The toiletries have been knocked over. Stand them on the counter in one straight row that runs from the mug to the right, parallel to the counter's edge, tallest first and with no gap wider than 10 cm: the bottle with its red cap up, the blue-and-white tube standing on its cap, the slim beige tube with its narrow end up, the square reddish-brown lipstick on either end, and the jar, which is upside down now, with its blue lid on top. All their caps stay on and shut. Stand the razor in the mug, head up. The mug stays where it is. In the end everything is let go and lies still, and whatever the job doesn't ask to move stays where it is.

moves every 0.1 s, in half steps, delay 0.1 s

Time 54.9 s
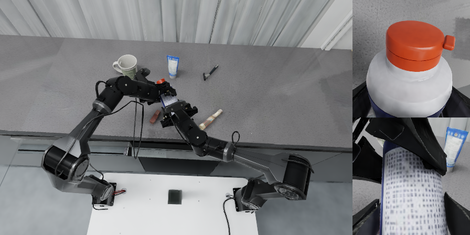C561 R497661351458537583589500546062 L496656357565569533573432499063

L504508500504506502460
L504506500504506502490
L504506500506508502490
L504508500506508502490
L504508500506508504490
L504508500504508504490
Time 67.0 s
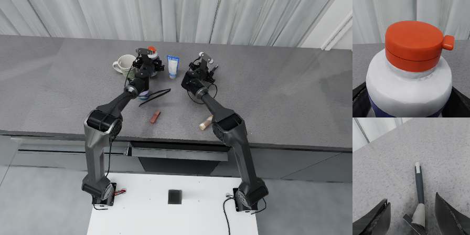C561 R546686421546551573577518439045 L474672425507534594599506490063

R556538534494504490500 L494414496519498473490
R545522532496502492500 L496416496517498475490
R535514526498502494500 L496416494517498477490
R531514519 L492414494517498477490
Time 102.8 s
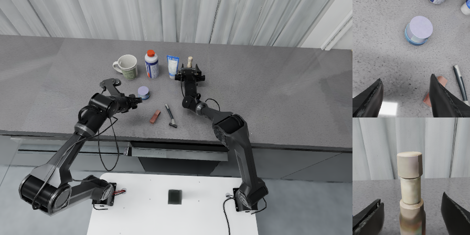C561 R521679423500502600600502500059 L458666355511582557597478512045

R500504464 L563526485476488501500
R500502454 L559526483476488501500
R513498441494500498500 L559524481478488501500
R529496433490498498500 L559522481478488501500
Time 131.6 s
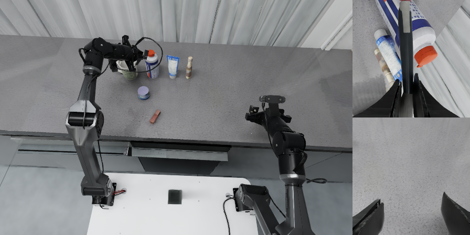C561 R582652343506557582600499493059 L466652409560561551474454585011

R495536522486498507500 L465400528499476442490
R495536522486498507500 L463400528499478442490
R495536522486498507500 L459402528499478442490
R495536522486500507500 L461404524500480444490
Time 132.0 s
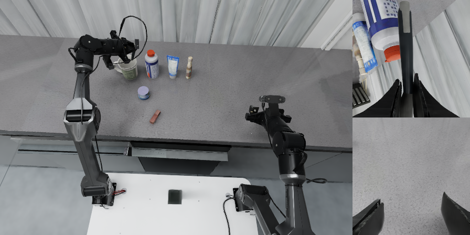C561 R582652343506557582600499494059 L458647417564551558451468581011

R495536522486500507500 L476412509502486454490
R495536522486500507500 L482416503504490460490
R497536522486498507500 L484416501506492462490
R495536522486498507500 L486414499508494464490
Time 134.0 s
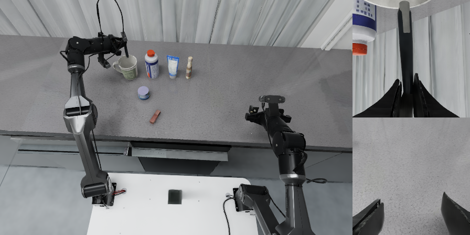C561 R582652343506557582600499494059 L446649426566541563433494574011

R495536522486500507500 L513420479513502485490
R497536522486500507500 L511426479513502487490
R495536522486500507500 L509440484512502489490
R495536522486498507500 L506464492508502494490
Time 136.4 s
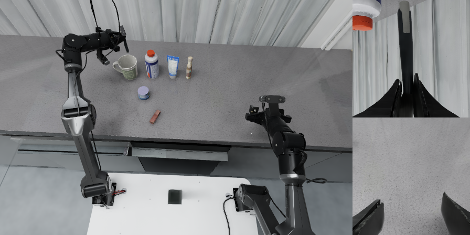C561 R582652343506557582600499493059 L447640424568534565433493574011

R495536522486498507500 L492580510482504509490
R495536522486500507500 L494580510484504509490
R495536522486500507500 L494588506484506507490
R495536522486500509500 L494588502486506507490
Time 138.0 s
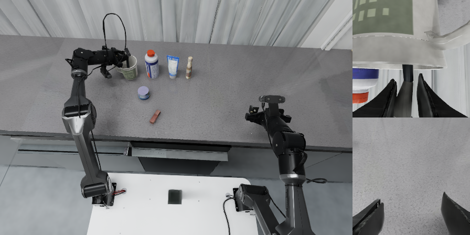C561 R582652343506557582600499494059 L444668425567547557436498576030

R495536522486500509500 L506512492496504500512
R495536522486498507500 L506512492
R495536522486498507500 L506512494
R495536522486498507500 L489498478
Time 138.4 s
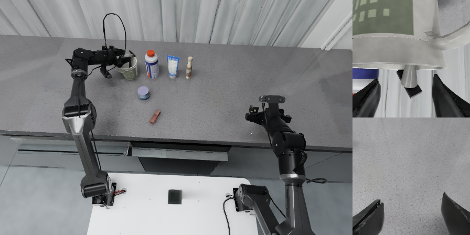C561 R582652343506557582600499494059 L444668425567547557436498576051

R495536522486500507500 L472482465
R497536522486500507500 L453462442500504502500
R497536522486500509500 L445444424504504506500
R497536522486500507500 L475454423511514516500
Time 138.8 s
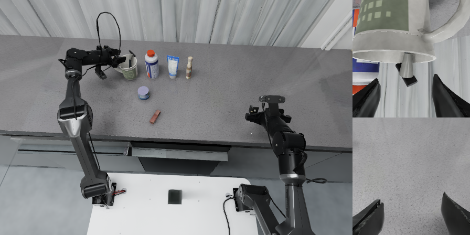C561 R582652343506557582600499494059 L438664421565548559434497575051

R495536522486500507500 L507470428515522523500
R495536522486500507500 L531494437517530529500
R495536522486498507500 L541510440515532533500
R495536522486498507500 L544520444513534533500
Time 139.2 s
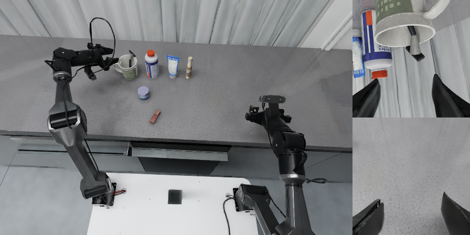C561 R582652343506557582600499493059 L435656411564549559442480579051

R495536522486498507500 L544524446513536533500
R495536522486498507500 L544532448513538533500
R495536522486500507500 L544540448511538534500
R497536522486500507500 L542546448509538534500
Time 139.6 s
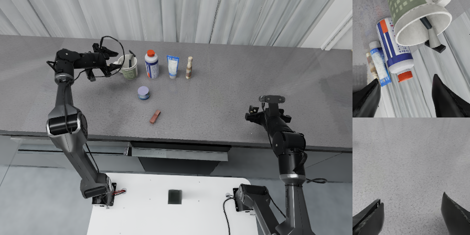C561 R582652343506557582600499494059 L441655403563555555461461583051

R495536522486500509500 L540550450509540534500
R497536522486500507500 L538552452509540534500
R495536522486498507500 L538556452507540534500
R495536522486498507500 L536558452505542534500
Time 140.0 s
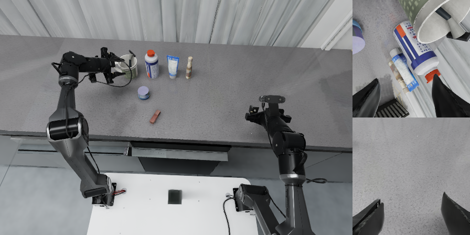C561 R582652343506557582600499494059 L447659396562561549485449584051

R495536522486498507500 L534558452505542534500
R497536522486500507500 L532556451505542532500
R497536522486500507500 L530556449505542532500
R497536522486500507500 L528554449505542534500
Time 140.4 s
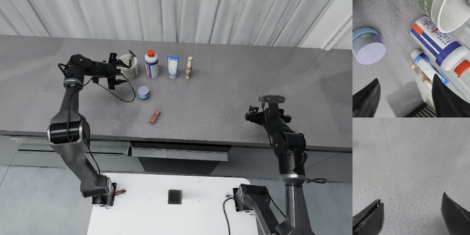C561 R582652343506557582600499494059 L452663390560568542510441580051

R495536522486500509500 L526552451505542534500
R495536522486500509500 L526550451505542534500
R495536522486500507500 L524548451507542534500
R495536522486500507500 L522546451507542534500
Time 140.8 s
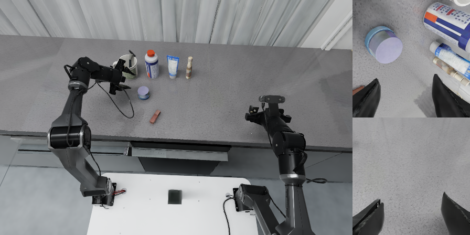C561 R582652343506557582600499494059 L456666383556575536536439570051

R497536522486500507500 L520546451507542534500
R497536522486500507500 L518546455507542534500
R495536522486498507500 L516548455508542536500
R495536522486498507500 L516548457508540536500
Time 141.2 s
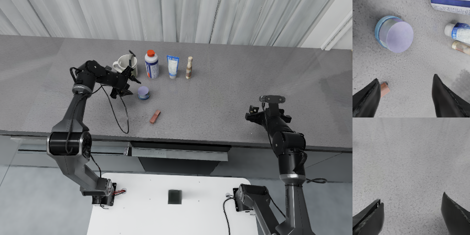C561 R582652343506557582600499493059 L460667376551580532559441555051

R495536522486498507500 L514548457508540536500
R495536522486498507500 L514548459508540536500
R495536522486500507500 L512550459508542536500
R495536522486500509500 L512550461508542538500
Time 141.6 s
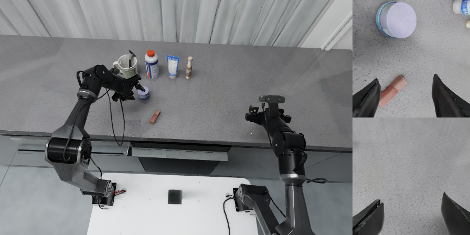C561 R582652343506557582600499494059 L464669369545585529577447536051

R495536522486500509500 L510550462508542538500
R497536522486500507500 L508548462510542538500
R495536522486498507500 L508548464510540538500
R495536522486498507500 L506548464510540540500
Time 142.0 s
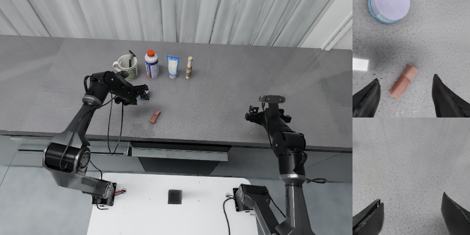C561 R582652343506557582600499494059 L468671361538588528589457514051

R495536522486500507500 L507548466510542540500
R497536522486500507500 L505550466512542540500
R497536522486500507500 L505548468512542540500
R497536522486500507500 L503548470512542540500
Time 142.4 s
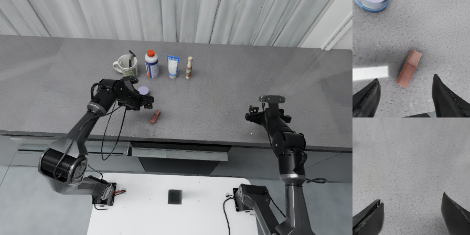C561 R582652343506557582600499494059 L472673354531591528595470491051

R495536522486498507500 L501546474510538538500
R495536522486498507500 L495544482507530532500
R495536522486498507500 L493542488507526530500
R497536522486500507500 L492540494507524528500
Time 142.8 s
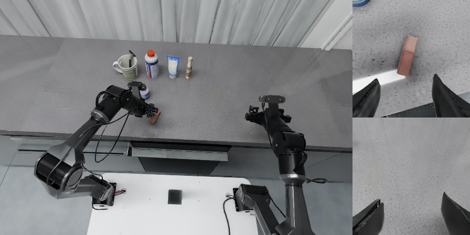C561 R582652343506557582600499494059 L475675348526592529594482473051

R497536522486500507500 L492540496505522528500
R497536522486500507500 L490538500503518526500
R495536522486500507500 L490538500503518526500
R495536522486500507500 L490538498505518526500
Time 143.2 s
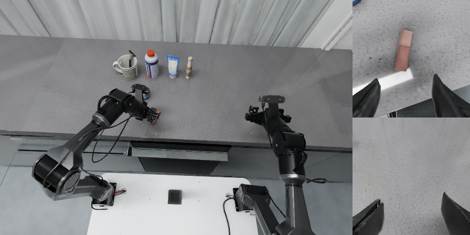C561 R582652343506557582600499494059 L476675345524592530593487464051

R497536522486500507500 L490538500503516524500
R497536522486498507500 L488538505503512524500
R495536522486498507500 L486536509503512522500
R495536522486498507500 L486536511503510520500
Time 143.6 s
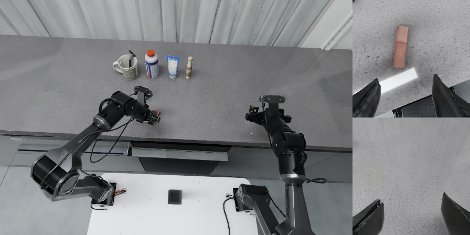C561 R582652343506557582600499494059 L476676343523592531591491459051

R495536522486500509500 L487534513501508520500
R495536522486500509500 L487534513501508520500
R495536522486500509500 L485534513501506520500
R495536522486500509500 L485534513501506520500
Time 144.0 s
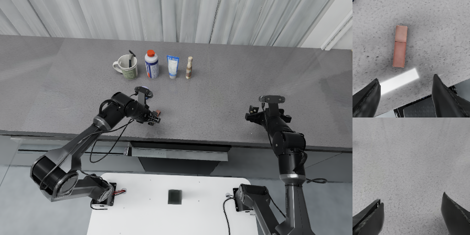C561 R582652343506557582600498494059 L477676343523592531590492458051

R495536522486500509500 L485534513499506518500
R497532520488500507500 L485534513499506518500
R499522514490500504500 L485534513499506518500
R498512508 L485534515499506518500
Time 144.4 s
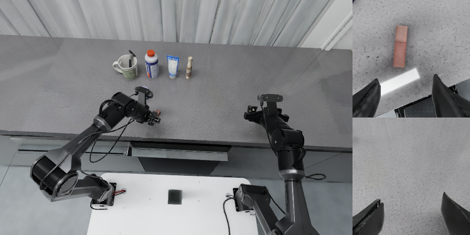C561 R581655345504561579600501494059 L477676343522592532590493458051

R498504504 L485534515499506518500
R500504504 L485534515499506518500
R500504504 L485534515499504518500
R500504504 L485534515499504518500
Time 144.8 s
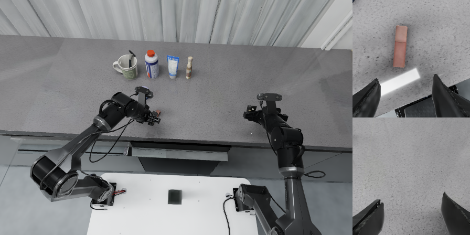C561 R581656346504562578600501494059 L477676343522592532590493457051

R500504502 L485534515499504518500
R500506502 L485534513499506518500
R500506502 L485534513499506518500
R500504502 L485534515499506518500
R500506502 L485534515499504518500
R500506502 L485534515499504518500
R500506502 L485534515499504518500
R500506502 L485534513499506518500
R500506502 L485534513499506518500
R500506502 L487532513499504516500
R500506502 L486532511499504516500
R500504502 L488530511499504514500
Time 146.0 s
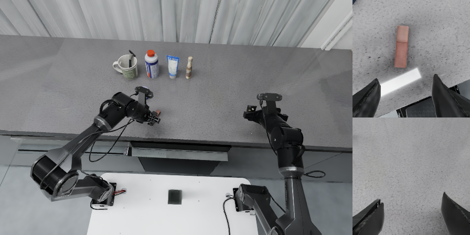C561 R581656346504562578600501494059 L476676343521592532590494457051

R500506502 L488530511499504514500
R500504502 L488530511499504514500
R500504502 L488530511499504514500
R500504502 L487546517499504516500
R500504502 L483564523499506518500
R500504502 L487582529499506518500
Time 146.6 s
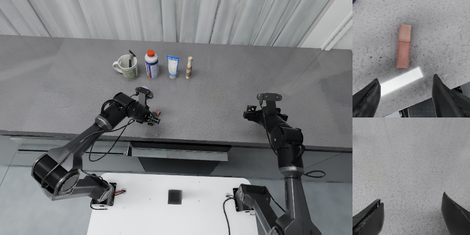C561 R581656346504562578600502494059 L476679344519593531590496457051

L491588532499506518500
L491584530499506516500
L493574526499506514500
L495564520500506510500
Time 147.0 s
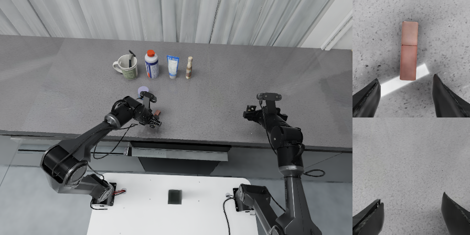C561 R581657346504563578600502494059 L476691348515594530589500454051

L495546516500504510500
L490540510498504510500
L488538507498504510500
L488532505498504508500
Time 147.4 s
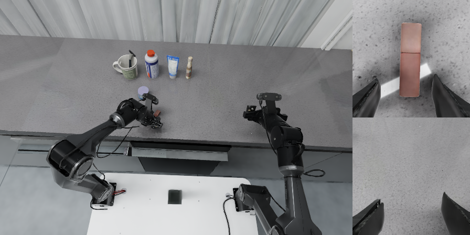C561 R581657346504563578600502494059 L477697350514594529588501453051

L488528503498504510500
L486528501496502510500
L484530497494502510500
L482532495495502512500
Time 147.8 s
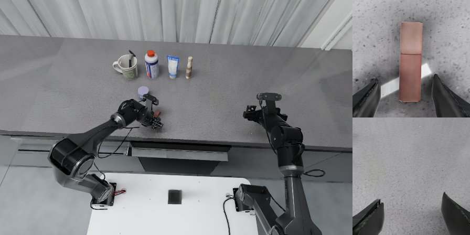C561 R581657346504563578600502494059 L477698350514594530588501453051

L482534495493504512460
L482536493493502512460
L478536491491502514463
L475538487491502514481
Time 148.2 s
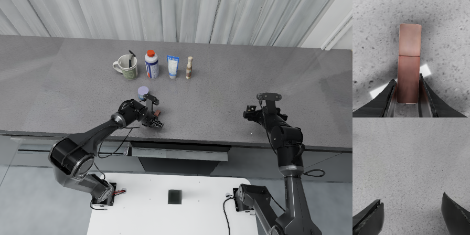C561 R581657346504563578600502494059 L477698350515594530588501453020

L475540487489504515481
L475540485489504515481
L473540485489502517490
L473542485489502517490
L473542485489502515490
L473540485489502515490
L473542485489502517490
L473542485489502517490
L475540485489502517490
L473540485489502517490
L473542485489502515490
L473542485489502517490
R490500506498496504500 L482524497496504510490
R479498515496494508500 L490508510502504506490
R467498523495490512500 L499482514508504504490
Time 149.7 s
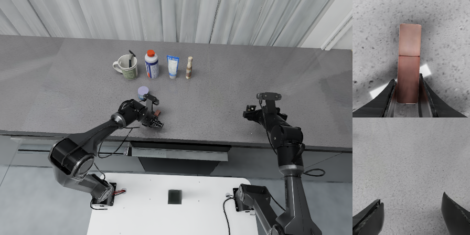C561 R581657347503563577600503495059 L477698350515594530588501453020

R459498528493488516500 L509456516512504501490
R459498524493486514500 L513444517514504501490
R453498526491484516495 L535450522526504495490
R447496528489482521495 L557468526536506490490
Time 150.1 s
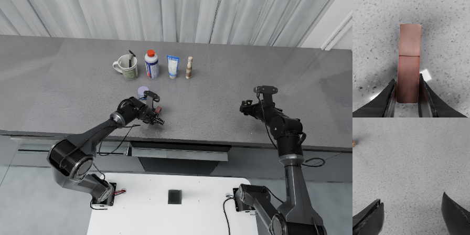C561 R576656351494566575599510499058 L479693352517592535588502453020

R459496520493486516500 L547482522530506493490
R455496518493486516500 L553486524532508491490
R447494520491484518500 L563488525538508488490
R457494514493486516500 L551492520532508493490
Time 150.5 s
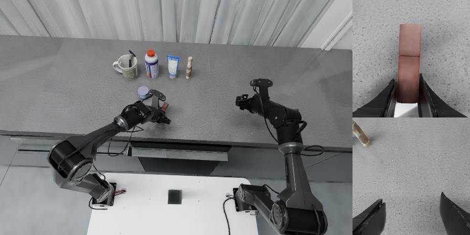C561 R570656356483569570598519506055 L488690355523584548587503452020

R453494514493484518500 L559490523532512489490
R447492516493482520500 L569488527533516487490
R454490510495486516500 L559488523528514489490
R450490510493484518500 L565480527525518483490
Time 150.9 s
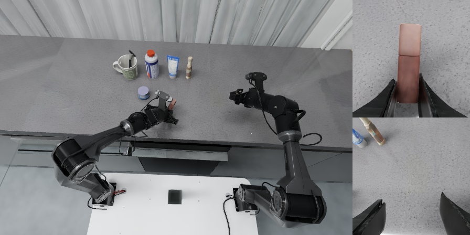C561 R564656361472570566596527511055 L497688359531573560586504450020

R445488514491482520500 L569474531527524477490
R450488508493484518500 L557476526521520481490
R446488508493482520500 L559472527519524477490
R440486511491480522500 L561472531519526473490
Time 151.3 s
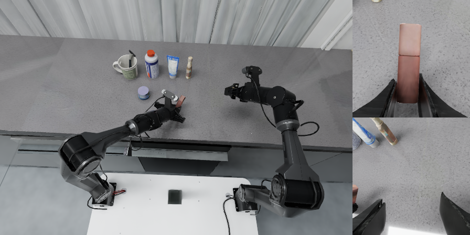C561 R559656365463570561592535516055 L507687362545563564582499443020

R433484515489476527500 L568464539521530467490
R429482517489474528500 L570456541522532461490
R431480515489474528500 L568444543522534461490
R432478509491474526500 L564438541520534463490
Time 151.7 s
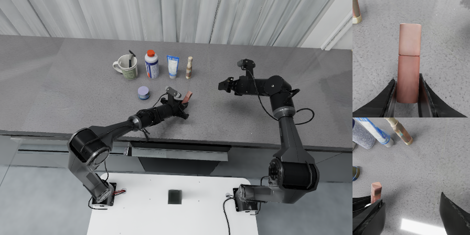C561 R552656372451569553586545521055 L515686369562550561573491433020

R442478497493478522500 L551442530517528471490
R446476490495480520500 L543444522513526479490
R449472486497482520500 L535446520511522483490
R453470486497482518500 L531446517509522486490
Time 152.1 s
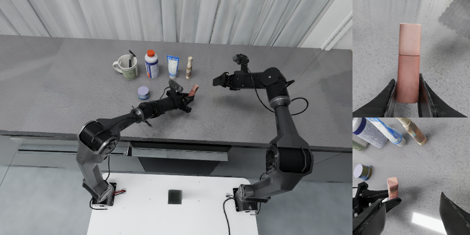C561 R547657377442567547581553525055 L522682375575538554562486423020

R457470480499484516500 L525452511507516488490
R459470476499486514500 L518456509506514490490
R461468474499486514500 L514458509506512492490
R461466474499486514500 L514456509506512492490
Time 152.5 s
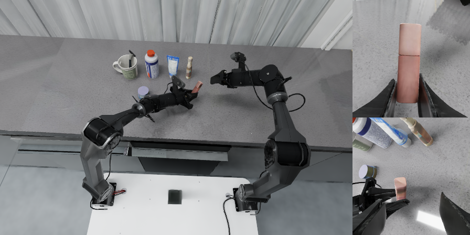C561 R545658379438565544578556526055 L526679377581534548555484418020

R463466474499486516500 L512454509506510492490
R465466470499486514500 L508458508506506492490
R465466470499486514500 L508458508506506492490
R463464470501486514500 L506458510506506492490
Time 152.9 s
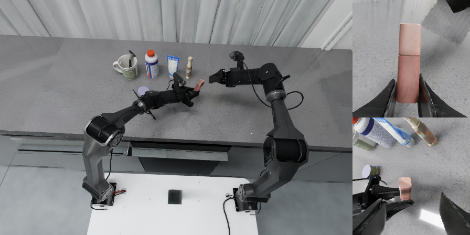C561 R544658381436564542576558527055 L528678379583533544551484416020

R465464468501488512500 L504458508506504492490
R466464465501488512500 L502460504506502492490
R470464465501488512500 L502462502506502494490
R470464465500490510500 L502464502506500494490
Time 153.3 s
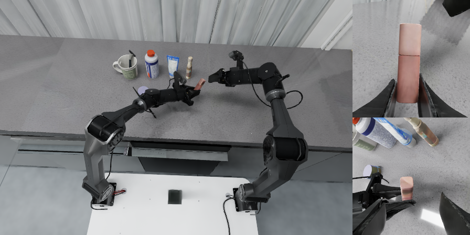C561 R543658381435564541576559527055 L528677379585532542549483415020

R470464465500488510500 L500464502506500494490
R470464465500490510500 L500464504506500494490
R470464465500490510500 L500464504506500494490
R470464463500490510500 L500464504506500494490
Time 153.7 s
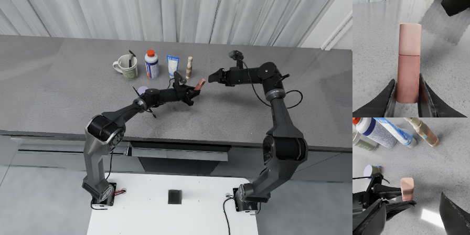C561 R543658381435564541576559528055 L528677379585532542549483414020

R472464465500490510500 L500464502506500494490
R472466465500490510500 L500462502506500494490
R472464465500490510500 L500468502506498494490
R472464465500490510500 L500468502506498494490
R472464463500490510500 L500470502506498494490
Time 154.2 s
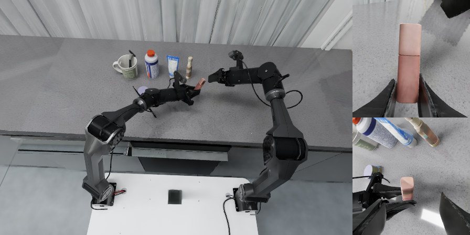C561 R543658381435564541576559528055 L528677380585532542548483414020

R472466463500490510500 L498470502504498494490
R472466465500490510500 L498470502504498494490
R470466463500490510500 L498472500504500494490
R470466463500490510500 L498472500504500496490
R472466465500490510500 L500472500504500496490
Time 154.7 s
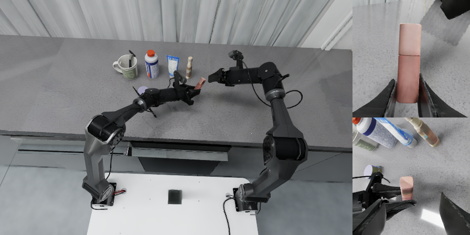C561 R543658381435564541576559528055 L529676380585531542548483414020

R472466465500490510500 L500472500504498496490
R472466463500490510500 L500472502504498496490
R472466463500490510500 L498472502504498496490
R472466463500490510500 L498470502504498496490
R472466465500490510500 L498472502504498496490
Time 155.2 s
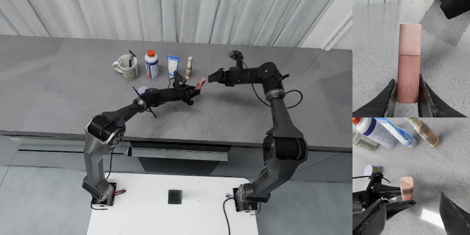C561 R543658381435564541576559528055 L529676380585531542548483414020

R472466465500490510500 L498472502504498496490
R477468467500492510500 L498470502506498496490
R479468471500492508500 L498470502506498496490
R479470471502492508500 L498472504506498496490
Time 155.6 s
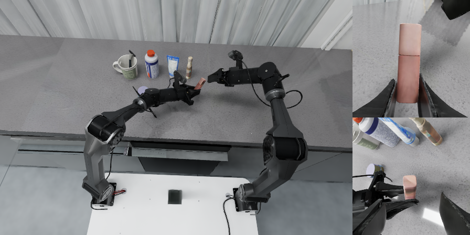C561 R542657381434563540575560528055 L529676380585531542548483414020

R479470471502492508500 L498472504504498496490
R481470471502494508500 L498472502504498496490
R481470473502494508500 L498470502504498496490
R471482473504496510500 L498472502506500496490
R461494476505498514500 L498472502508500498490
R447504486507498518500 L500470502510500498490
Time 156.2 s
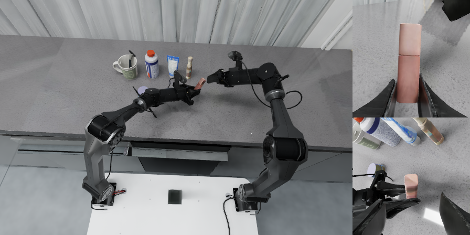C561 R541658380433562540574561528055 L529676380585531542548483414020

R444504492509498518500 L500470502510500498490
R448502496511500518500 L498472502508500498490
R456498494509500516500 L498472502508500496490
R462494494505498512500 L500470502508500496490
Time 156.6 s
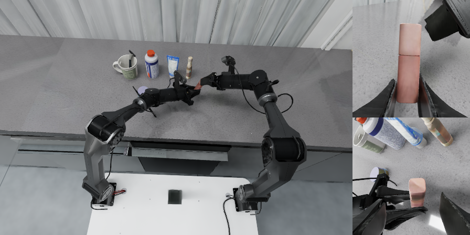C561 R534663381430557544571564529055 L529676380585531542548485414020

R466490493502498510500 L500472502508500498490
R470490491500496510500 L500470502508500496490
R472490491500496510500 L500470502508500496490
R472490489498496510500 L500472502508500498490
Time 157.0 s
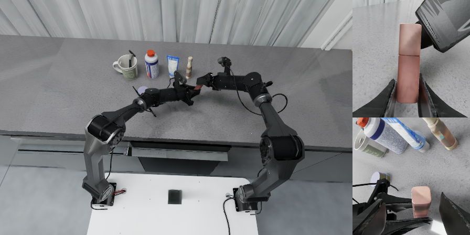C561 R531665384430555546570565529055 L529676380585531542548486413020

R472490489496496510500 L500472502508500498490
R475488487496496510500 L500472502508500498490
R477482485500496508500 L498472502508500498490
R479476483502494508500 L498472502510500498490
